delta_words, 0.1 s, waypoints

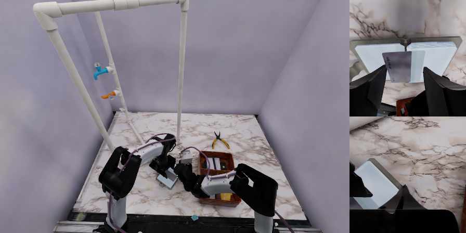R 51 806 398, -15 45 88, 98 -1 17, 0. L -29 811 367, 2 100 3, 57 -3 82, 53. Camera 834, 1 71 71, 100 -1 0

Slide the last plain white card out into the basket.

R right 9 down 21 near 12 tipnear 4 ccw 2 tipright 4 L left 5 up 6 near 7 tipaway 0 close 5
